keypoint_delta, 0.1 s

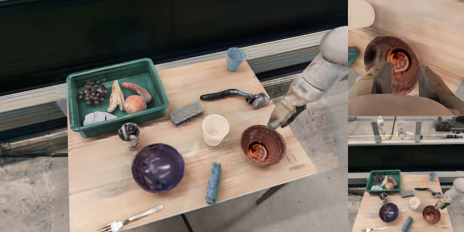R 334 635 392, -35 91 -22, 78 41 47, 42. Camera 736, 0 83 56, 100 0 0

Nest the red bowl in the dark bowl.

R511503497500500499500500499
